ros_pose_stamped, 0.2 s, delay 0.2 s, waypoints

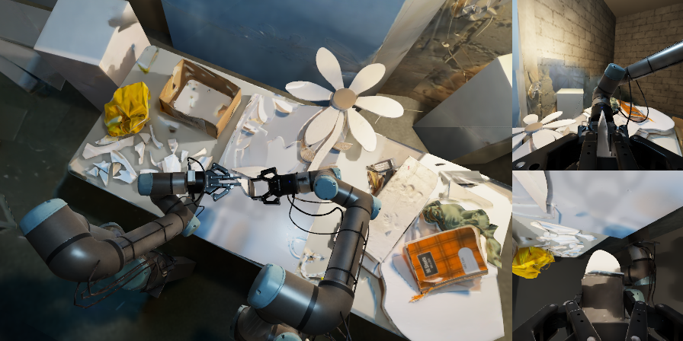R 452 38 263, -48 84 -26, -87 -48 5, 63. L 435 88 369, 47 -87 -15, -88 -48 0, 17. Camera 231 -69 1481, 23 10 -97, 42 -91 1
right_pose: {position: {x: 0.4515, y: 0.0383, z: 0.2634}, orientation: {x: -0.677, y: 0.415, z: 0.532, w: 0.292}}
right_gripper: {position: 0.0632}
left_pose: {position: {x: 0.4354, y: 0.0882, z: 0.3692}, orientation: {x: 0.651, y: -0.386, z: 0.560, w: 0.336}}
left_gripper: {position: 0.0167}

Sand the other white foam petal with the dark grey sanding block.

right_pose: {position: {x: 0.4515, y: 0.0383, z: 0.2534}, orientation: {x: -0.669, y: 0.409, z: 0.544, w: 0.299}}
right_gripper: {position: 0.0233}
left_pose: {position: {x: 0.4352, y: 0.0881, z: 0.3687}, orientation: {x: 0.650, y: -0.391, z: 0.559, w: 0.335}}
left_gripper: {position: 0.0001}
